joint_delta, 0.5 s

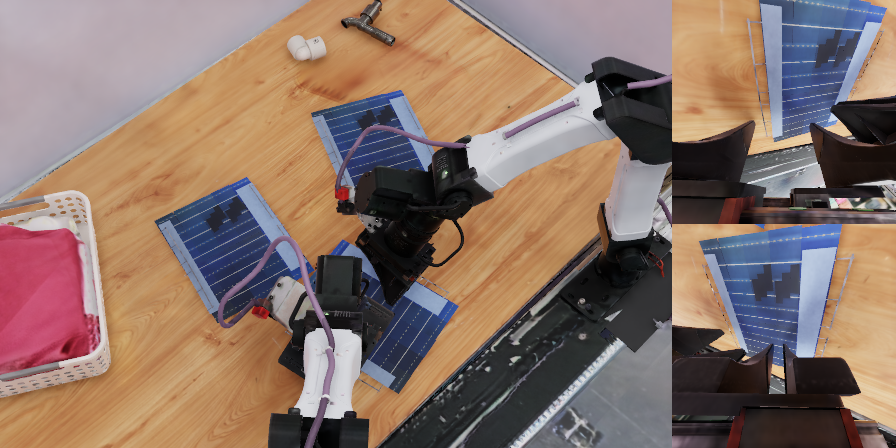R joints 49 97 58 -26 -6 41, 199 -8 36, 18 38 -91, 19 -92 -35, 16. L joints -47 74 37 -29 -2 -61, 163 97 38, 30 -27 -91, 21 -92 34, 88. Camera -190 460 1186, 39 -36 -85, -68 -74 0

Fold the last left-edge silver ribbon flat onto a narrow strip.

R502503495500497497499 L500489503498492498501
